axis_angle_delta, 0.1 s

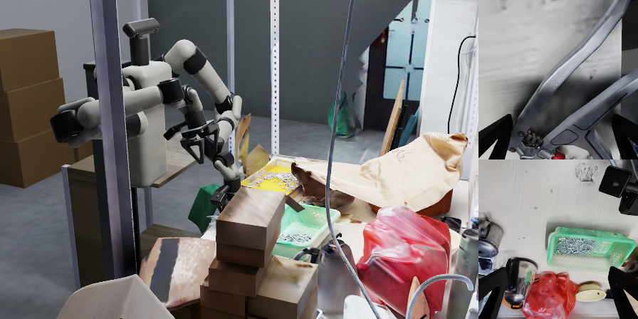R 305 -197 286, 31 -1 -95, 1 100 -1, 90. L 320 -13 14, 6 -1 -100, -98 19 -6, 89. Camera 913 -1593 828, -32 88 -34, 94 34 0

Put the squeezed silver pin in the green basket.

right gripper: 8.9
left position: 0.3 -0.1 0.2; rotation: -0.66 -0.57 0.49 0.8; gripper: 9.0
